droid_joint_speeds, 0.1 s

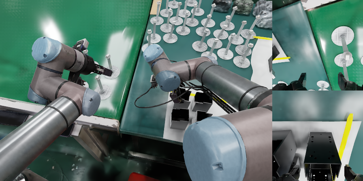R joints 104 -72 106 -111 -118 118, 479 -179 85, -10 -51 -86, 98 -19 0, 87. L joints 67 -99 123 -145 -100 0, 507 182 237, 40 -36 -84, 46 87 -16, 65. Camera 9 8 880, 53 4 -85, 2 -100 -4

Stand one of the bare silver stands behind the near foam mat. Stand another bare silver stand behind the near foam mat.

[0.01, -0.02, -0.03, 0.06, 0.00, 0.01, 0.00, 0.11, 0.01, 0.00, -0.05, -0.13, 0.33, 0.25]
